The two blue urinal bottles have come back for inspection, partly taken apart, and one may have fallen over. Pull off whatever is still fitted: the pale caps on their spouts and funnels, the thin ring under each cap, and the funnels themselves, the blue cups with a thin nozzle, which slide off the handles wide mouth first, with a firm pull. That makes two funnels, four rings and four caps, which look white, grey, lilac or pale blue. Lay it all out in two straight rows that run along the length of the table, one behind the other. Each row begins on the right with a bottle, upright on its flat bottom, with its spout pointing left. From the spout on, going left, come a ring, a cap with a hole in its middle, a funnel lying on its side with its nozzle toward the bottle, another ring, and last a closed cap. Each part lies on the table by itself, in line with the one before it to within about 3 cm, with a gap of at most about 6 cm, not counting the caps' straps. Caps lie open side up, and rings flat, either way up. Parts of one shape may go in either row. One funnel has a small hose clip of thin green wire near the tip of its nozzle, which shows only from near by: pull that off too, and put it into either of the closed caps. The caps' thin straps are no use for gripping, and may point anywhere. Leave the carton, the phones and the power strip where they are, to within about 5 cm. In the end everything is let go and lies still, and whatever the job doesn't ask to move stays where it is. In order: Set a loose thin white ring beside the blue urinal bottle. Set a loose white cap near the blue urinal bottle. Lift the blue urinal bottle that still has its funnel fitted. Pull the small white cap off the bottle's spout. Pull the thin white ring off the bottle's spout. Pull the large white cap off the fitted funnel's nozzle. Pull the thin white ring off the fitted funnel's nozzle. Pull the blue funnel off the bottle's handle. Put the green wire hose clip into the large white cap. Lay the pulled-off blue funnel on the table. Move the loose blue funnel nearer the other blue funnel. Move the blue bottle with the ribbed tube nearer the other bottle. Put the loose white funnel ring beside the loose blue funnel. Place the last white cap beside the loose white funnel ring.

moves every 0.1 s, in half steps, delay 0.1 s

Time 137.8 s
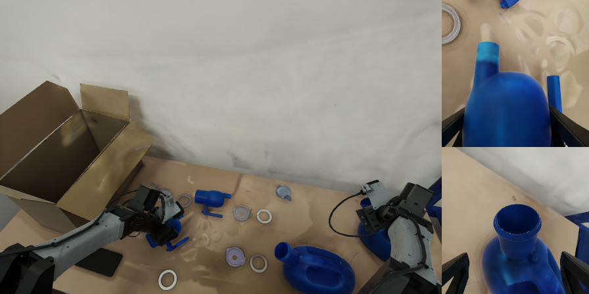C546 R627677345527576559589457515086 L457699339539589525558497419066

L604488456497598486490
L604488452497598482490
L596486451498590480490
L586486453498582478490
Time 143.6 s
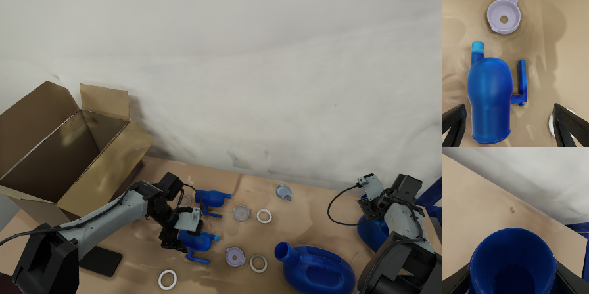C546 R629682356524578558590459517053 L474688324545588485479494402082

R361420507504464494490 L398554400512480577500
R345434506502460494490 L398568416518478574500
R336460499500458496490 L412566443521480560500
R332482491500458498490 L428554468524482546500
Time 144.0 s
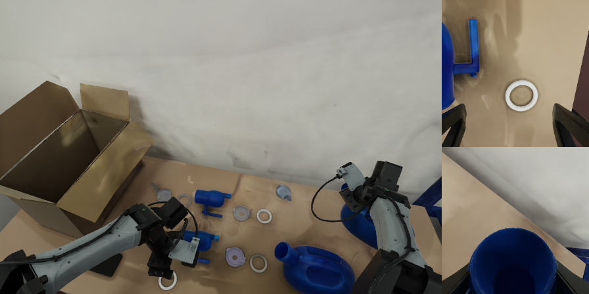C546 R607671361514576563584458533053 L462693306516598490485492401082

R337504483498460498490 L454532496522486528500
R343514482500462496490 L471518508519490518500
R357520483502464496490 L485510513513492511500
R371520484506468494490 L487508509509496509500
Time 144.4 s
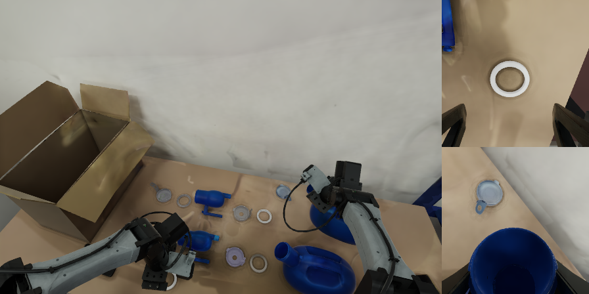C546 R578674360496579562575461554053 L456697303503600497490497401082

R412522491511478493490 L488510505507496509500
R444524498513486493490 L490508503508498507500
R480532502515494493490 L490508501506498506500
R501538508515500493490 L492506499
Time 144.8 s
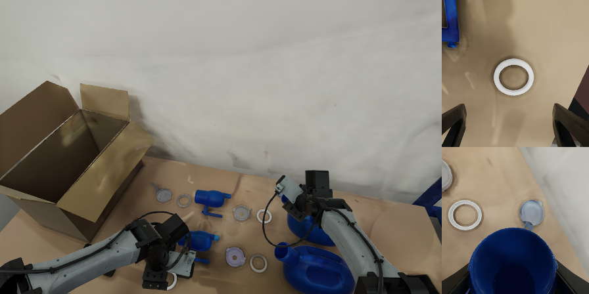C546 R559683357487580559566463565053 L455698304500600499492500400082

R509532511515500493490 L496502502
R509522513513500493490
R509508513512500495490
R508504507508498495490
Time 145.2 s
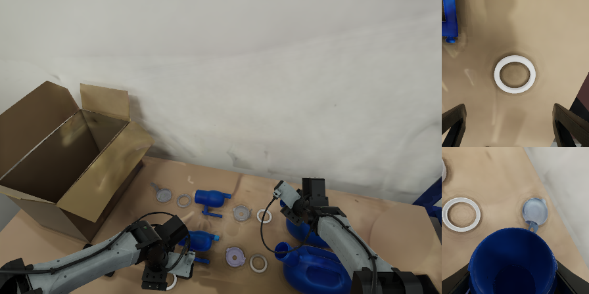C546 R560688357489578561567460563053 L455698304499600501492501400082

R508504501504498494490
R506502498504498496490
R506502498
R506502498
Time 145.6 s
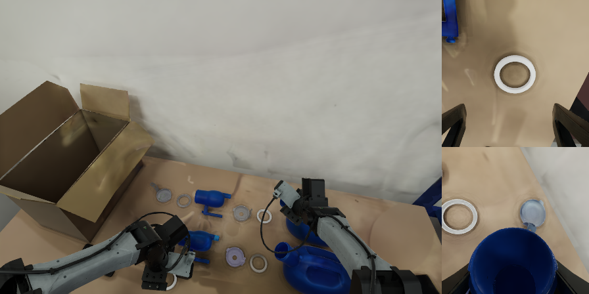C546 R560688358489577563567459562053 L455698304499600501492501400082

R502502498
R502502496
R502500496
R502500494
